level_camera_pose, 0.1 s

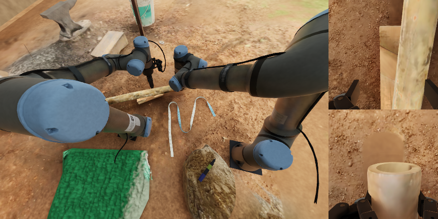R 44 696 522, 2 100 -1, 20 -1 -98, 55. L -178 625 521, -7 100 -2, 28 0 -96, 87. Camera 767, -11 90 43, 99 12 0
R511674381502600499520499402055 L456656380493600498528500404087

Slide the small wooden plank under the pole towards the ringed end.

R511677389501600499521499402015
